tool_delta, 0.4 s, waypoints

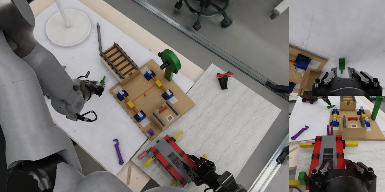R 147 963 142, -51 64 57, 75 0 67, 30. L -184 991 455, 18 81 56, -95 -1 31, 28. Camera 1016, 0 93 37, 100 0 0

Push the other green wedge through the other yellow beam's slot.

R500500500500500500490 L510499494500451499501
